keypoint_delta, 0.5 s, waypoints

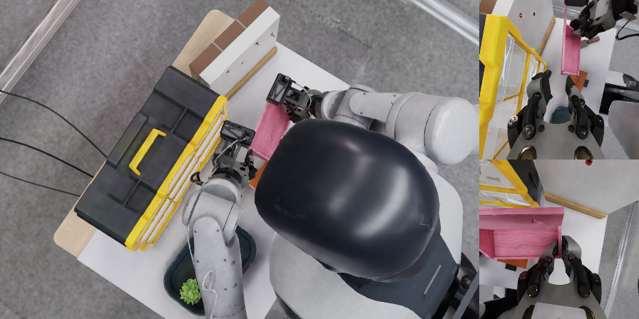R 111 1438 372, -59 76 27, 42 0 91, 5. L 5 1327 229, 23 73 64, 94 1 -35, 25. Camera 1601, 0 99 16, 100 0 0

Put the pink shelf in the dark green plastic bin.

R499499497502500503497500494 L525493554507514476501514485
